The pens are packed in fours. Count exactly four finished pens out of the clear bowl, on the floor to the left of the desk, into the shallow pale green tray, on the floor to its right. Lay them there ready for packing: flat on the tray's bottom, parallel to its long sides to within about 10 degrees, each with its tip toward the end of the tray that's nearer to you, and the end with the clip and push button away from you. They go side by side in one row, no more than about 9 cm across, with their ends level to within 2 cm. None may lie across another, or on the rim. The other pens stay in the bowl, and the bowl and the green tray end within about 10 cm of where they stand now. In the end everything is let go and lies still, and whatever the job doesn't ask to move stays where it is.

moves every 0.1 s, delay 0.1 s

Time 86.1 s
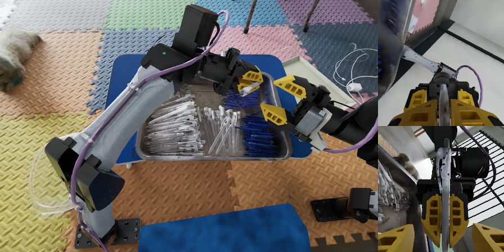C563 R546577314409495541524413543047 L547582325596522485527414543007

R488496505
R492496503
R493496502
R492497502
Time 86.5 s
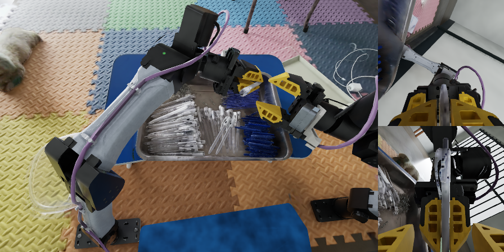C563 R544577315409496541524413544047 L547582325596522485527414543007

R492497502
R494498501
R493498502
R492498503
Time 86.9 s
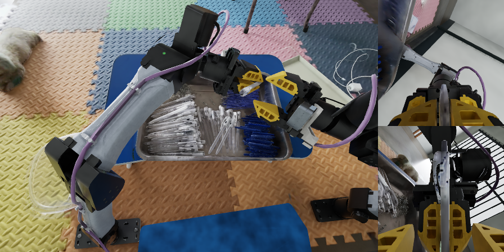C563 R542576315409495541525414544047 L547582325596522485527414543007

R491498504
R493500503
R494501503
R494500503
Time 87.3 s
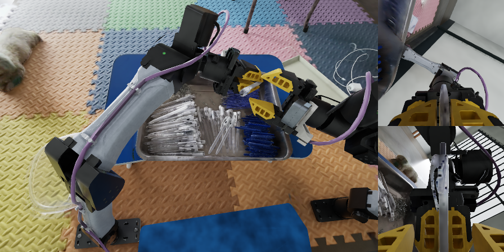C563 R540576316409494541525414544047 L547582325596522485527414543007

R494500503
R494500503
R496501502
R498500501
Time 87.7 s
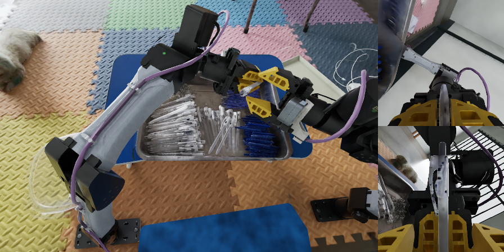C563 R538575317409494541525414544047 L547582325596522485527414543007

hold
hold
R499501500500500500460
R499501500500500500460
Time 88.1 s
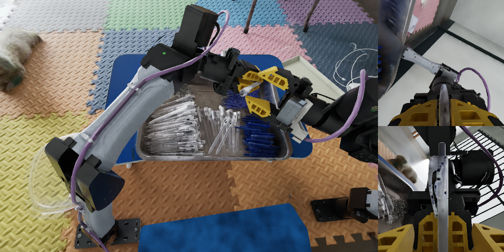C563 R538575317409494541525414544037 L547582325596522485527414543007

R499501500500500500472
R499501500500500500492
R499501500500500500493
R499501500500500500493
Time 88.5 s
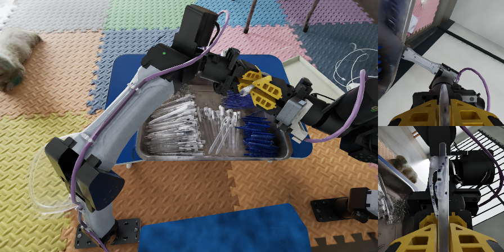C563 R538575317409494541525414544007 L547582325596522485526414543007

R499501500500500500493
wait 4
L499500500501500500517
L499500500501500500517
L498500500501500500513
R502499500 L497499500
R503498500 L484496502
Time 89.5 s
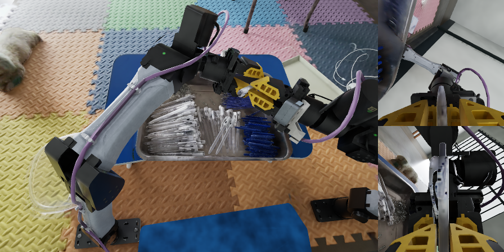C563 R537576317409494541525414544007 L547582325596522485527414543023

R503498500 L471492504
R515499495499500499493 L460488502507498500500
R527500490 L450482500514495501500
R533498495494502491493 L452478493520494502500
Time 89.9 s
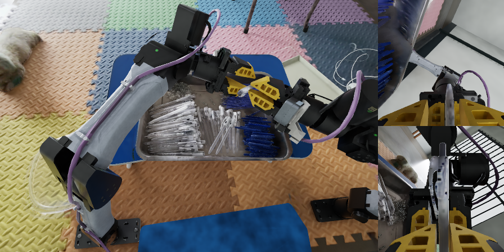C563 R537575317409494541526414544007 L541584327596525487528414543023

R534499501490503484493 L458478489524494503500
R531504511485504478493 L462485490525492506500
R531511514482504475493 L463494495524490508500
R536523511478502473493 L461500499523488511500
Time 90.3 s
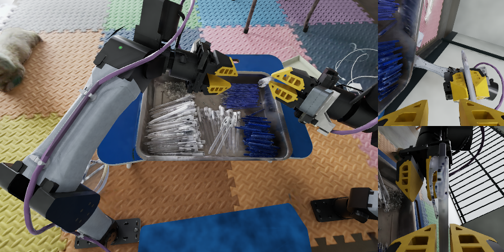C563 R546568318411503546521414547007 L529577323596529498529408526023

R539532508475501472493 L458501500523487512500
R542542507473500474493 L456501500520487513500
R542549506471499476493 L454500499518486514500
R533551502474497480493 L461500500513488512500
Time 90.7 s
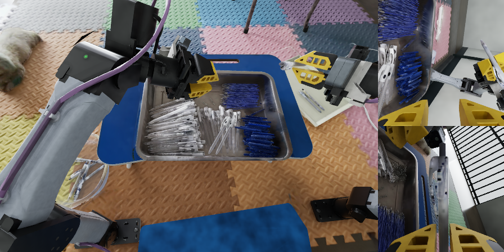C563 R559567325417525550511419558007 L517578321591538515537408511023

R531548501474497486493 L461503499509488512500
R531544501475496492493 L460505499505487512500
R536539504475497495493 L456506498503486513500
R524530499480496497493 L467503498502489510500
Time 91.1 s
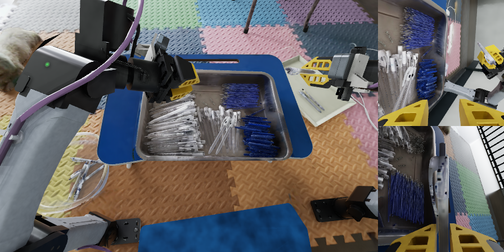C563 R570576330423544546505431573007 L507578319584546528546412508023

R521530498481496500493 L467502497500489509500
R522531500481496502493 L465501496499488508500
R529534506480498504493 L459500496498486508500
R523533504482499503493 L466496495500489506500
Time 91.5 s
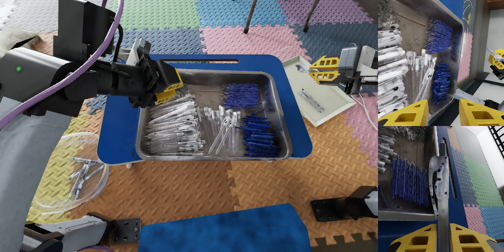C563 R579581335423547543508440580007 L497581318576555534553417516023

R520535501482499504493 L467495493500489506500
R521535502483500505493 L465496493499488506500
R527537507482502506493 L459497493498486507500
R522528505486502505493 L467494493500488505500
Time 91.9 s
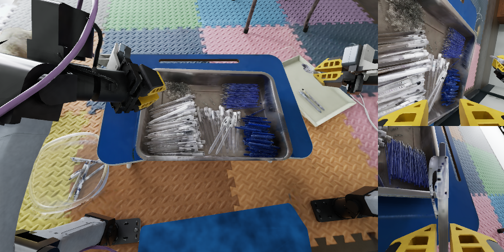C563 R589588340424550542515450585007 L488582317569561540555421525023

R519526505487502504493 L467495492500488506500
R520528507487504504493 L465496491500488506500
R527534511486507503493 L457499491499485507500
R521531508487506503493 L466498493500488506500
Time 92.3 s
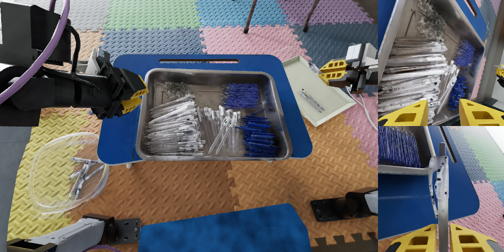C563 R597593345427552545524457587007 L478583315560566545556425535023

R519530507487506502493 L466502491500488506500
R520530508487507501493 L462507490499487507500
R525533511487510500493 L456511490498485508500
R528537512485512498493 L455516489497485508500
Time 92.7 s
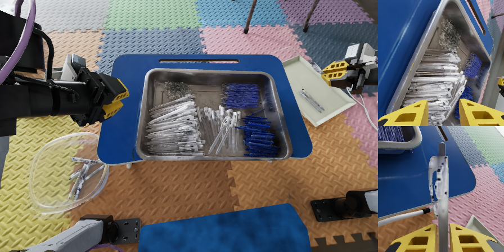C563 R605599350432555548532464587007 L467584312551569551555428543023

R528538511485513496493 L457520489496486508500
R529538511485513495493 L457523489495486507500
R530538510484513495493 L459525490494487506500
R531537510483513495493 L460526490493487506500
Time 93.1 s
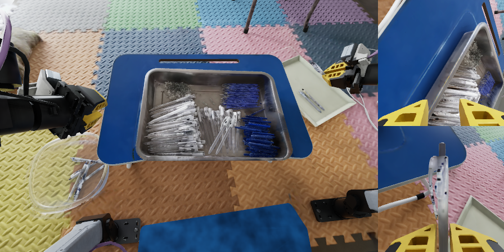C563 R613606356441562552543469585007 L454591309538575555551434555023

R531536509483513494493 L462528489493488505500
R531533508482513494493 L464530489492488504500
R531532507482513495493 L466531488492489503500
R531532506482513495493 L468531489492489502500
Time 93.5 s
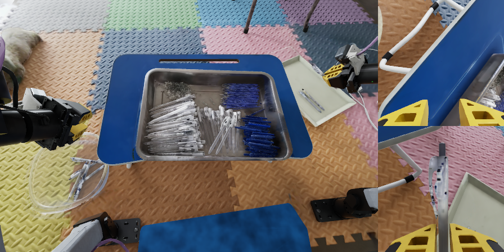C563 R622614363452571552552475582007 L443601306529581552544441567023

R532535505480513496493 L469533490492490501500
R532535504479513496493 L470533490493490500500
R532535504479512497493 L471533492494490500500
R533536503479512497493 L471533494494490501500
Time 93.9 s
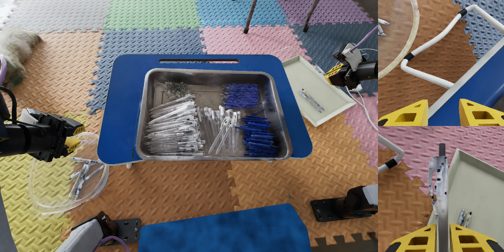C563 R631621370463579550561481576007 L434613301526586544535449579023

R533538502478512498493 L472534495495491501500
R533538501478512498493 L472535496494491501500
R533538501478513499493 L472537496494491501500
R533538500479513499493 L473538497493491501500
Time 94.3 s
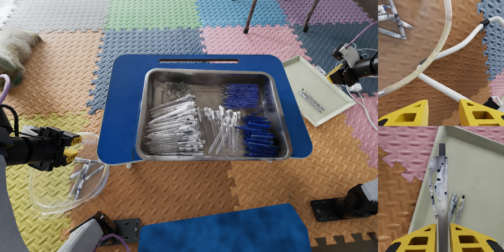C563 R642630377473586543570487570007 L428625297524589539525455586023

R533538500479513500493 L473540497492491501500
R524531493482510501493 L478529499495493501500
R523532493483510501493 L479529500495493502500
R524533493483511501493 L479532499495493502500
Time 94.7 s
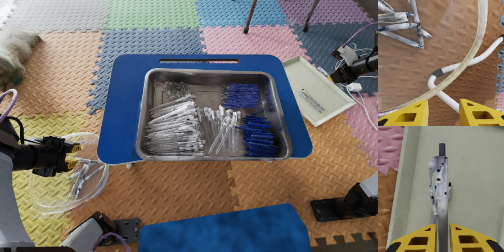C563 R651638383480591537578492562007 L423636295523591534519462590023

R527535498484512501493 L480538498493492501500
R523534494485511502493 L481533498493492501500
R516536488486508503493 L485528502496493502500
R509533485488505503493 L488524505498494502500
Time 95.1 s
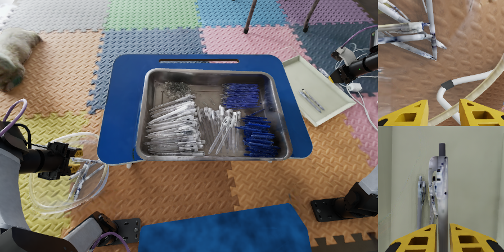C563 R659644387485593534584494554007 L420646294523593529516467593023

R505531486489503503493 L491523505498494502500
R504532487490503503493 L492521505497495501500
R504533487490503503493 L493518505498495501500
R504533486490502503493 L494515505498495501500
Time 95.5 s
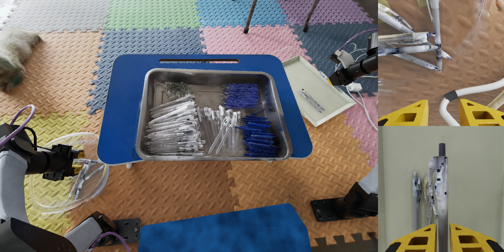C563 R660648387486594532586495551007 L419652295521593529514468594023

R504532486491502503493 L495514503498495501500
R504531486491502503493 L495513503498495500500
R503531486491502503493 L495513502497495500500
R503530486491502503493 L496514502497496500500
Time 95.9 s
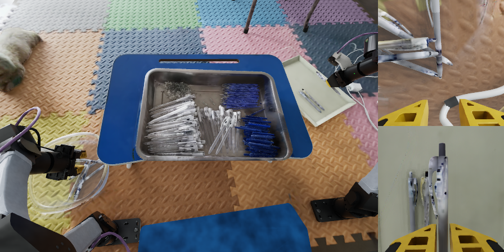C563 R661651388486594532586495550007 L419655295520594529513468594023

R502528485491501503493 L496511502497496500500
R502525484490501503493 L496508501498496500500
R501523484491501503493 L496505501498496500500
R501522483491501503493 L496505500498496500500
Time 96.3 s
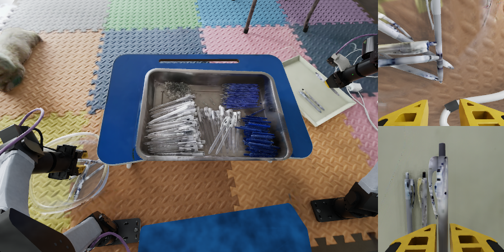C563 R662653388487594532587495550007 L419657296520594529513468594023

R501521484491501503493 L497505499497496499500
R501521483491501503493 L497505499497496499500
R500518484491501503493 L498504499498497499500
R498514486493500503493 L498502499
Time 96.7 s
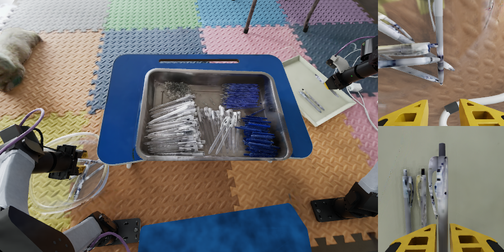C563 R663656387487594530587497549007 L419657296520594528511470595023

R497507490495500502493
R496502493497499502493
R497499496
R498499498
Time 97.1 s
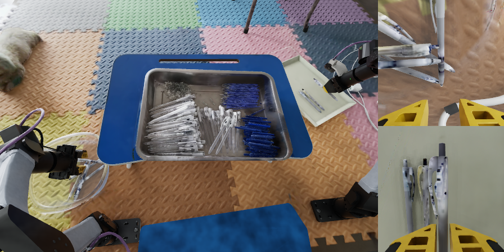C563 R663659385486596526587500548007 L418658296519594528510470595023

R498498500
R498498501
R498498501
R499498502
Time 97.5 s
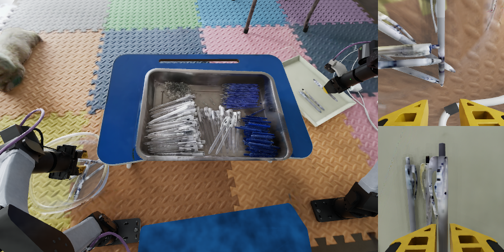C563 R662659384485596525587501549007 L418658296519594528510470595023

R500498502
R500498502
R500498502
R500498501
